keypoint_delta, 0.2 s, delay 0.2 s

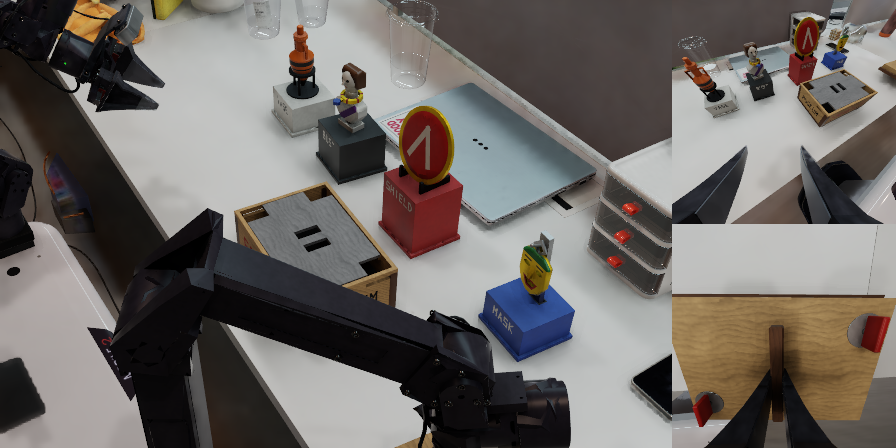R 138 806 477, 15 99 8, 43 1 -90, 12. L -271 690 1081, 85 53 4, 5 0 -100, 59. Camera 890, 0 66 75, 100 0 0

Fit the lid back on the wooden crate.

R458456574503501487491501508 L500500500500500495500500504
